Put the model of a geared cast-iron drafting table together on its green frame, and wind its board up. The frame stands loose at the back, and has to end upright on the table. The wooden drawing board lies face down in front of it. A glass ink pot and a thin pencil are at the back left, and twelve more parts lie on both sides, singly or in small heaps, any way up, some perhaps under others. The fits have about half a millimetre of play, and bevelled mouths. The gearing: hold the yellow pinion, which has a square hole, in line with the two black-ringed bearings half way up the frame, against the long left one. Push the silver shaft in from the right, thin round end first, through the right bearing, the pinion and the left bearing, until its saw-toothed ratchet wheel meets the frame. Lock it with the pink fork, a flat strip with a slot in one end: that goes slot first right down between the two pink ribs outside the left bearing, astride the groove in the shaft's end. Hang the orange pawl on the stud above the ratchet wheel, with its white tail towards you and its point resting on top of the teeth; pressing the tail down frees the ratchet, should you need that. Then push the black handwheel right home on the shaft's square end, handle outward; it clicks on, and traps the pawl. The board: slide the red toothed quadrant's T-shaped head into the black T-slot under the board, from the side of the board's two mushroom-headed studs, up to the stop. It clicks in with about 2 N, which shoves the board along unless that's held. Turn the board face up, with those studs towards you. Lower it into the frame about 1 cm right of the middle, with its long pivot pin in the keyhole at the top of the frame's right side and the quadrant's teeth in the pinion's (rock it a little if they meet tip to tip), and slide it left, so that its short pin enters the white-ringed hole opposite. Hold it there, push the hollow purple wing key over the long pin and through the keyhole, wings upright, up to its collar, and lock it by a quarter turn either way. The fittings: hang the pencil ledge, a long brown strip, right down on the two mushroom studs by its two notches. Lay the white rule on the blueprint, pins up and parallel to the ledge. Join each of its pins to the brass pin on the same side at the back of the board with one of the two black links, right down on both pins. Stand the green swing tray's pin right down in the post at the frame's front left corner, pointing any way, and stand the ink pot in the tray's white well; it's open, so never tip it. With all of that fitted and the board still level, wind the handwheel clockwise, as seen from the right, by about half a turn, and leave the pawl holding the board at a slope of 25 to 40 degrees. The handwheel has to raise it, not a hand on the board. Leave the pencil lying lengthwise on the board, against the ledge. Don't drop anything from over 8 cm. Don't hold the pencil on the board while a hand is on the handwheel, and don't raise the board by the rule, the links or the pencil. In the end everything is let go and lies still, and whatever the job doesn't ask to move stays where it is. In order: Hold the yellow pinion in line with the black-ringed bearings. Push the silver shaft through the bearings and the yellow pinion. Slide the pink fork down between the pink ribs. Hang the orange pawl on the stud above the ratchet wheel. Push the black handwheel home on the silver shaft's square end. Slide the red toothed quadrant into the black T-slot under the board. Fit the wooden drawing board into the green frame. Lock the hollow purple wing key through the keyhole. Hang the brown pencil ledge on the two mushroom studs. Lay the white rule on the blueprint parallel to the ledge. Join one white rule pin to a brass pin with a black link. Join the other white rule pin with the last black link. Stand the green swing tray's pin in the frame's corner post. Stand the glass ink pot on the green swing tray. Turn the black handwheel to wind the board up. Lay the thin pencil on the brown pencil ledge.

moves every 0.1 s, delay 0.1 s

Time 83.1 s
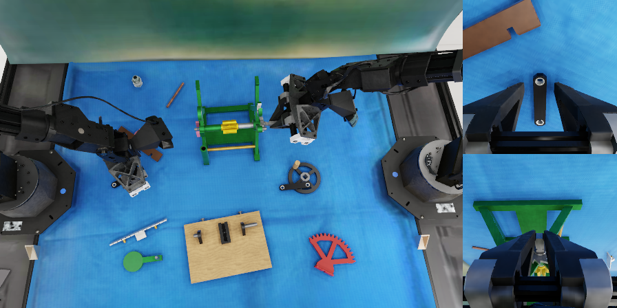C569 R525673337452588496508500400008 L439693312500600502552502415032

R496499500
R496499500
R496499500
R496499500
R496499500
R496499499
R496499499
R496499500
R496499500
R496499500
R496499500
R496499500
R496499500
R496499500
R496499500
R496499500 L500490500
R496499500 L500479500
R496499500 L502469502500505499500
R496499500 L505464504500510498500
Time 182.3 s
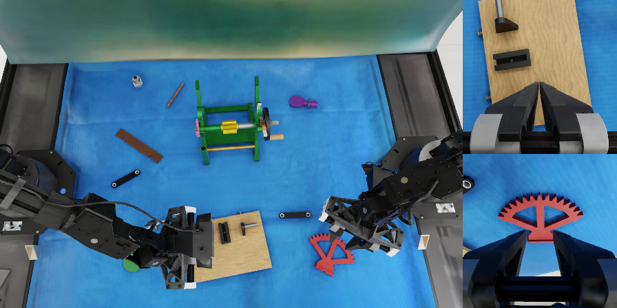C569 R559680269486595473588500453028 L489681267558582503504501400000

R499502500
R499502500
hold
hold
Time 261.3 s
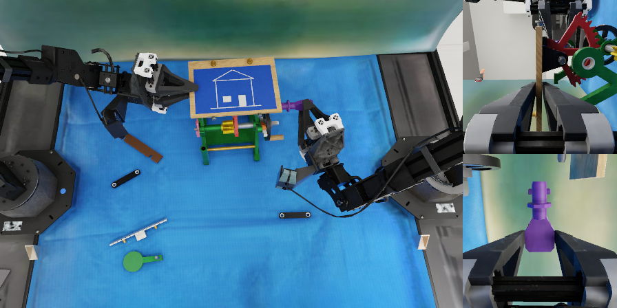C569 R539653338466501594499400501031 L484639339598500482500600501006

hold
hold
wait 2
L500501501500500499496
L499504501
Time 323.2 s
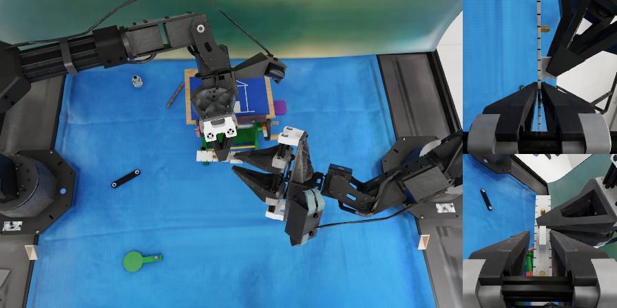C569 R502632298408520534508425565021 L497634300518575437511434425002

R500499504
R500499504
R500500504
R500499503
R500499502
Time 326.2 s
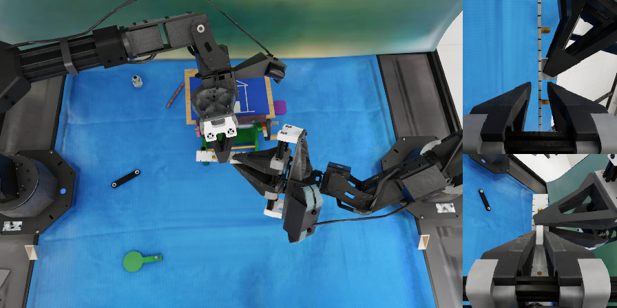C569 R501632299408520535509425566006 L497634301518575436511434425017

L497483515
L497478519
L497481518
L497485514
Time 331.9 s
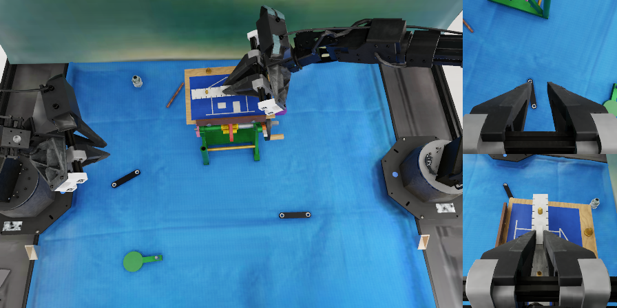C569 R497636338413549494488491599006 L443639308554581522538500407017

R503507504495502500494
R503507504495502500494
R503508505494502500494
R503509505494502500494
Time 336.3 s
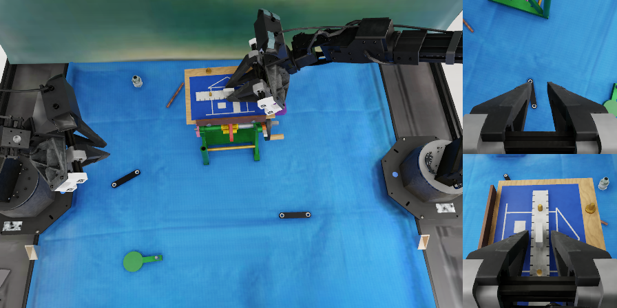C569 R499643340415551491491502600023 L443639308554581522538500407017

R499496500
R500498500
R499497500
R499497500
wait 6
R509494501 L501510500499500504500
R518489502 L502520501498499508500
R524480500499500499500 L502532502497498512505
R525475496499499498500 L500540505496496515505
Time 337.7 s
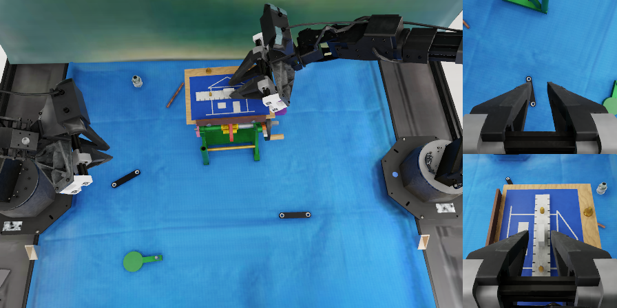C569 R502638340414550491490501600023 L444644307548585521538501407019

R521478496499498497500 L499536504496497513500
R513477490500497495507 L496535504495496513500
R506474487500498493507 L494538504494495514500
R501473486501497494505 L494535505495496513500
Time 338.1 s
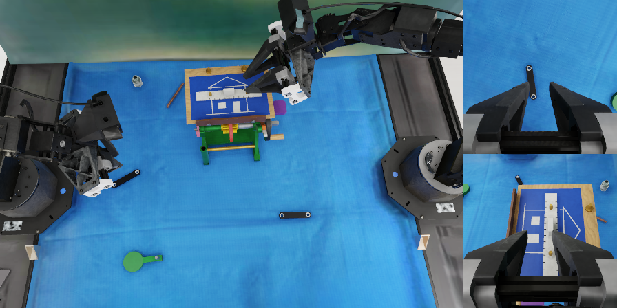C569 R508628337417554488489504599029 L443657308532593517541502409021

R499489475499495491500 L492535504494495512507
R500505468497495488500 L490535504494494513507
R500511468496496488500 L490533504494494512500
R502516468497496488500 L488530503494495511500
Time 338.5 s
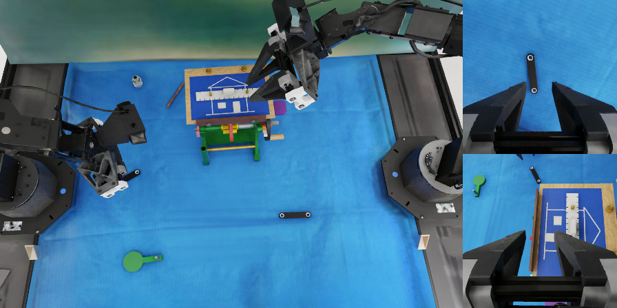C569 R509627327425564482484509598030 L441669309516598511545503411028

R503521469497496488500 L487529503493494510500
R504525467496496487500 L486529502493494510500
R502520478497497491500 L490519502495495507500
R505524478497498489500 L491514501497496505505
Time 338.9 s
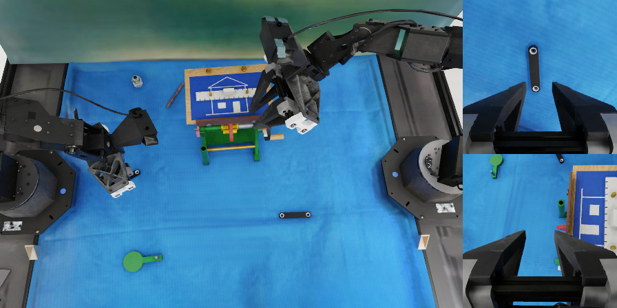C569 R510631316434571476480514597030 L438678309505600505550501413028

R508529476497498487500 L491512500497497505505
R510533469497497485500 L490513501496496505500
R507526477498497489500 L492509501497497503500
R510526478499498488500 L494505501498498501500
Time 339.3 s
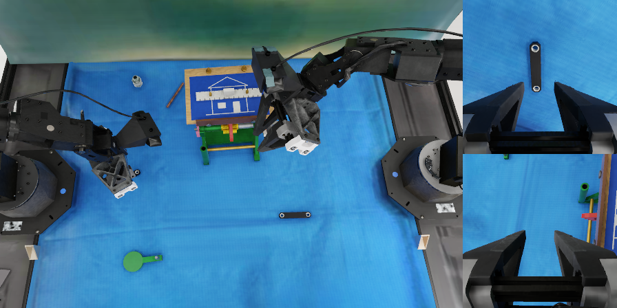C569 R513637307444578472479519596030 L436682309501600501552501414032

R514530477500499486500 L495502501
R516534470500498484500 L496501501
R519535468501497483500 L496500501
R522535471503498482500 L496501500
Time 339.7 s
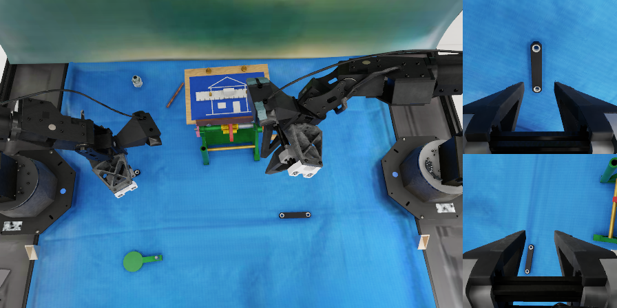C569 R518645298457586472481522596030 L436682309501600501552500414032

R522533474504499483500 L497500501
R524532474506499483500
R526533475507499483500
R525530479507499485500
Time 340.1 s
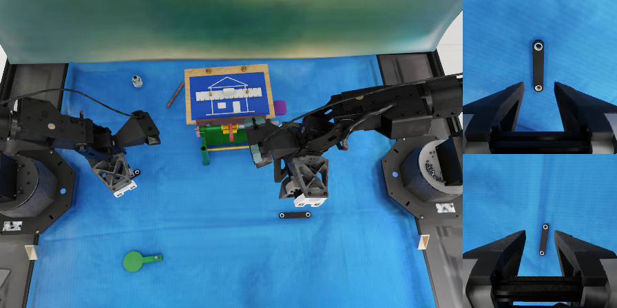C569 R526653289473594477485519597030 L435682309500600500552500415032

R525534485509500485500
R525539488511501485500
R521536492510502487500
R516536498508502489500
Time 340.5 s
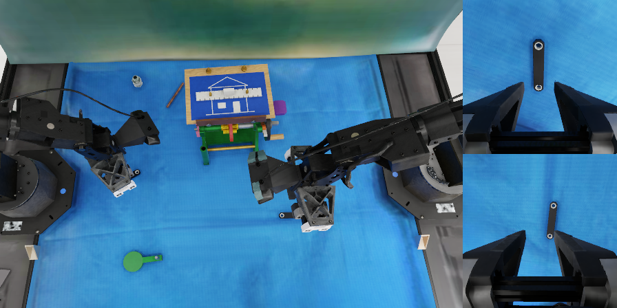C569 R533662283487598487488511599030 L435682309500600500552500415032

R512536504507503491500
R510535508507504492500
R509531506506503494500
R508526505505502495500
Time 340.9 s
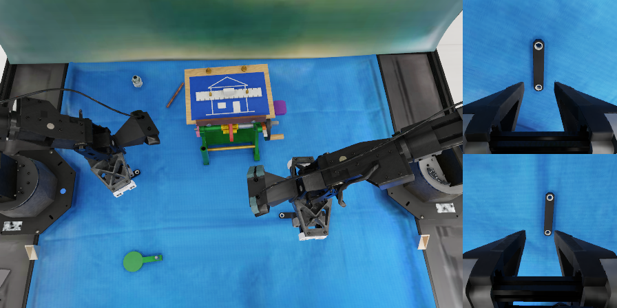C569 R535671284494600494493505600030 L435682309500600500552500415032

R507519504503501496500
R507516504503501496500
R507516504503501496500
R507516504503501497500
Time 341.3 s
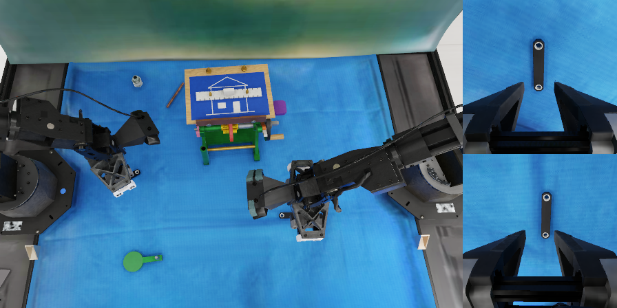C569 R536675285496600497495503600030 L435682309500600500552500415032

R507516504503501497500
R507516504503501496500
R507516503502501496500
R506514503502501497500
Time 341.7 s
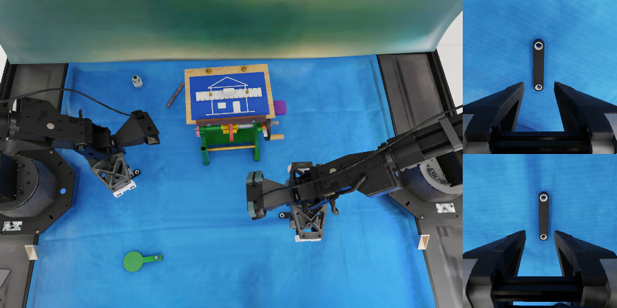C569 R536678285498600498497501600030 L435682309500600500552500415032

R506511504502501498500
R506509503
R506508503
R506507502
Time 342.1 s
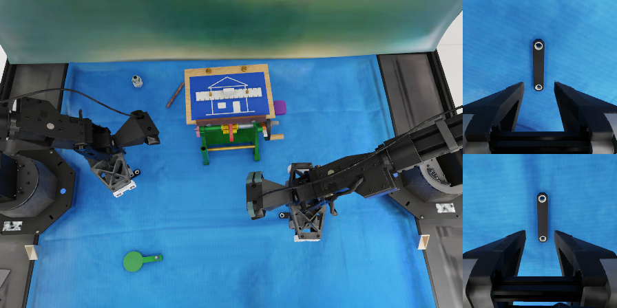C569 R536679285497600499498501600030 L435682309500600500552500415032

R505507503
R504506501
R503504501
R502502501
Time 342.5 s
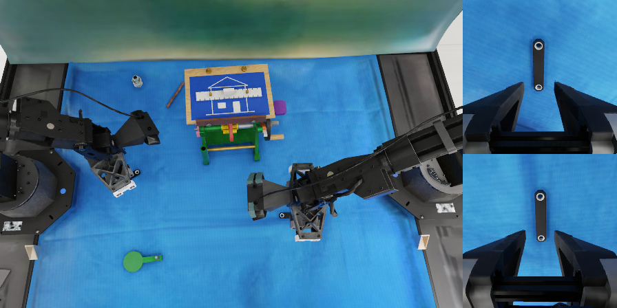C569 R537681286499600500497500600030 L435682309500600500552500415032

hold
hold
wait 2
R500508500
R500516500
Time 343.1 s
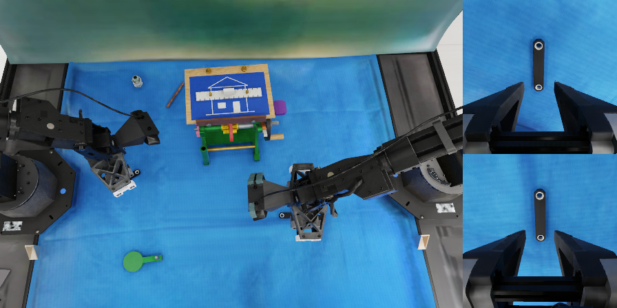C569 R538681286499600500497500600030 L435682309500600500552500415032

R500514500
R500513500
R500512500
R500512500
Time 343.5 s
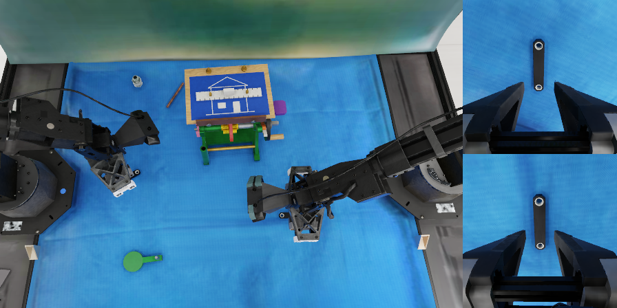C569 R538687286499600500497500600030 L435682309500600500552500415032

R500509500
R500508500
R500507500
R500508500
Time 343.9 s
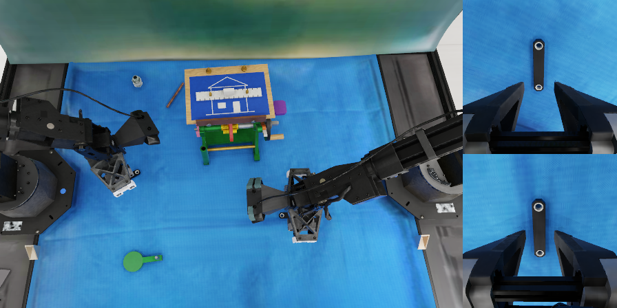C569 R538690286499600500497500600030 L435682309500600500552500415032

R501509500
R500506499
R500503499
hold
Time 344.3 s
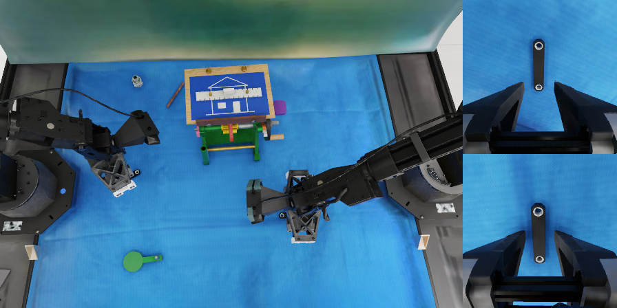C569 R538692286499600500497500600030 L435682309500600500552500415032

hold
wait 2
R500500500500499499475
R500500500500499500475
R499499500500500500485
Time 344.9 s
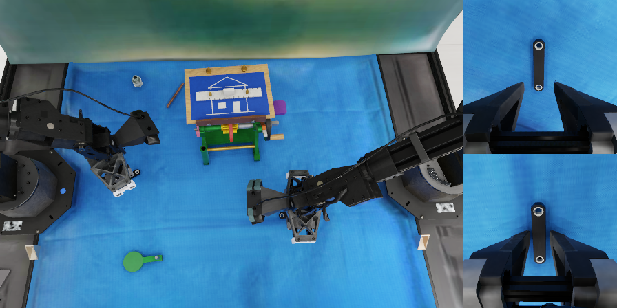C569 R538692286500600501497499600013 L435682309500600500552500415032

R499499500500500500492
R499499500500499500492
R499499500500499500492
R498491500
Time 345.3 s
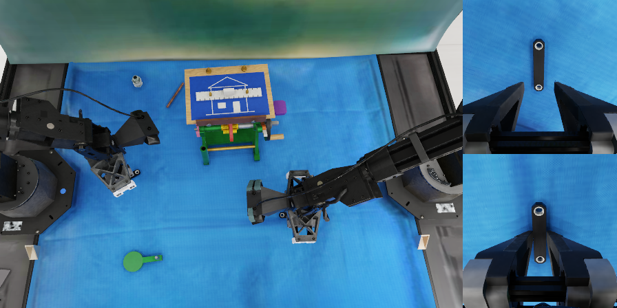C569 R538692286500600501497499600013 L435682309500600500552500415032

R498483500
R497473500
R495467499
R495469499
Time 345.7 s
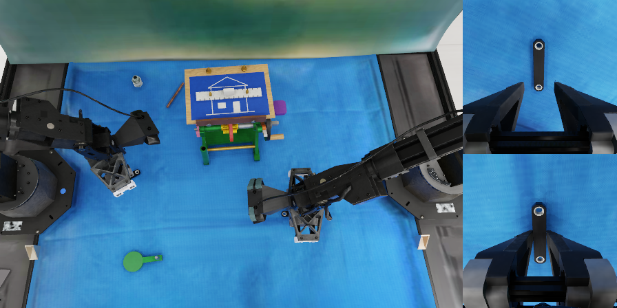C569 R539686286502600501497499600013 L435682309500600500552500415032

R496473499499501502490
R495483500
R496490500
R495494499
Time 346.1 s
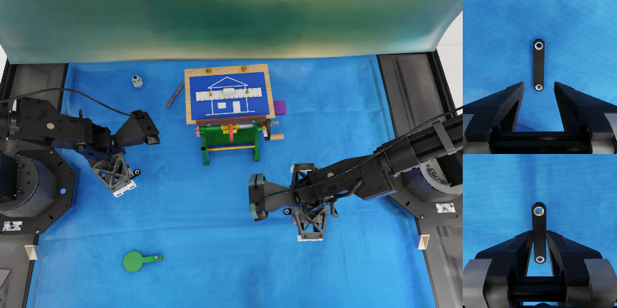C569 R539681286501600501497499600013 L435682309500600500552500415032

R495494499
R495495500
R495495500
R497497500
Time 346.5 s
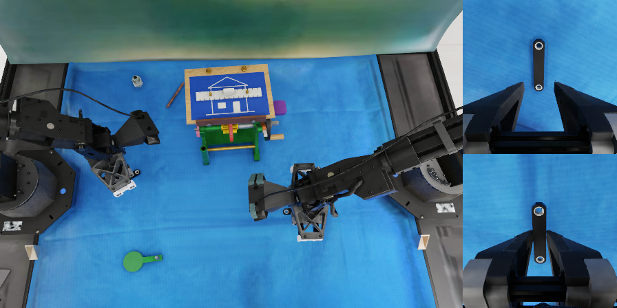C569 R538680286501600500497500600013 L435682309500600500552500415032

R498497500
hold
hold
hold
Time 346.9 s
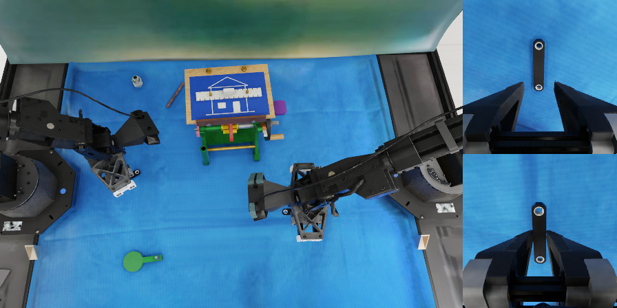C569 R538679286500600500497500600013 L435682309500600500552500415032

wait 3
R490492504501504501490 L500509500501500501500
R481484508501508502490 L500518500
R475477512501511502490 L500520499
R474475515501513502490 L499518499501500501500
R474474516502514501490 L499516499
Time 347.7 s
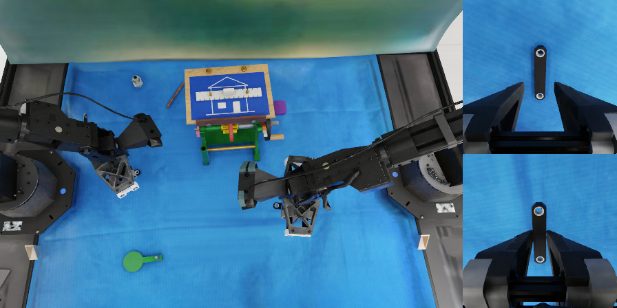C569 R530672288496600500510500600013 L435687310500600502553501415032

R483485511502509500490 L499511498
R484484512502509500490 L499510498
R482480515501511501490 L499511498
R478474519501513501490 L498512497
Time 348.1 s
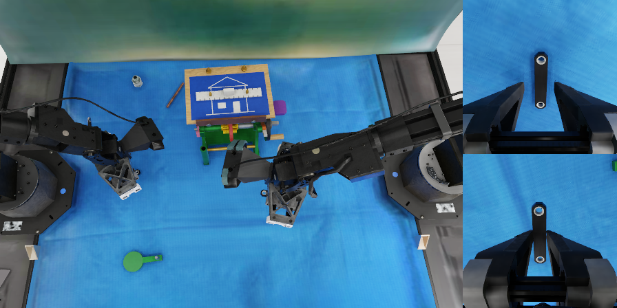C569 R523664292495600502523499597013 L436691310500600502553502415032

R485482515501509501490 L499509498
R486482514501510501490 L499505498
R486478516502512501490 L498503498
R483472521502514501490 L498502498
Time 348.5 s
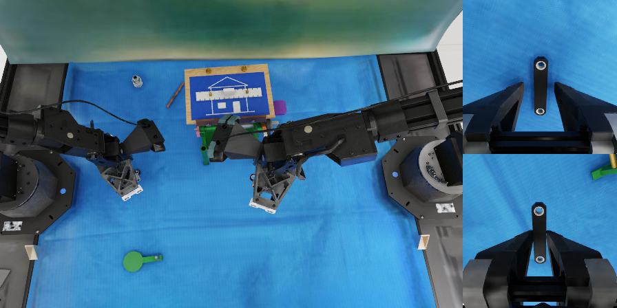C569 R517655297493600503537499593013 L436693310500600502553502415032

R488482516502509500490 L498502498
R490481516501509501490 L498502498
R489477518501511501490 L499501498
R488472522502514502490
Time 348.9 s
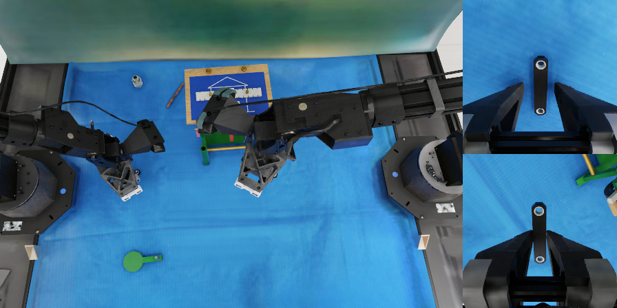C569 R512646303491599505549500587013 L435693310499600502553502415032

R489471526502516502490
R491470527501517502490
R493475524501515501490
R494478528501516501490
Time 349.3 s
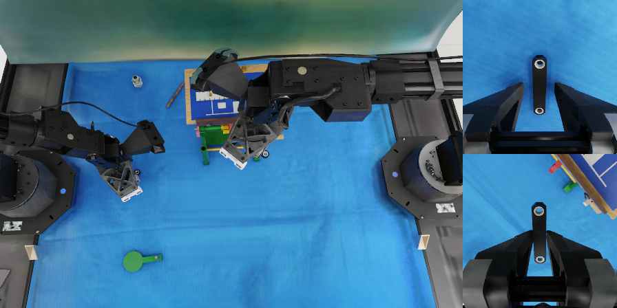C569 R509635311490599508565501576013 L435693310499600502553502415032

R495481531500519500490
R496488537499522500490
R498495540499523499490
R499504540497522498490
